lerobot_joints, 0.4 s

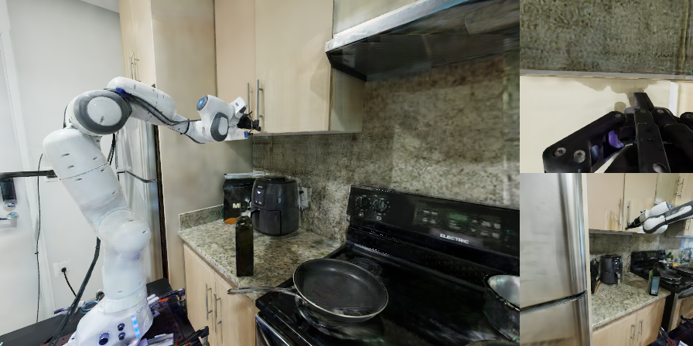R joints 11 -20 1 -126 -3 182 -1, 630 133 611, 95 19 -26, -20 98 -3, 0. Camera -43 -740 544, 61 78 -14, 79 -62 0
{"j1.pos": 11.0, "j2.pos": -20.4, "j3.pos": 0.5, "j4.pos": -125.6, "j5.pos": -2.7, "j6.pos": 181.8, "j7.pos": -0.7, "grip.pos": 0}

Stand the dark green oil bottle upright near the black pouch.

{"j1.pos": 12.9, "j2.pos": -18.0, "j3.pos": -1.2, "j4.pos": -123.1, "j5.pos": -1.3, "j6.pos": 181.7, "j7.pos": -1.0, "grip.pos": 0}
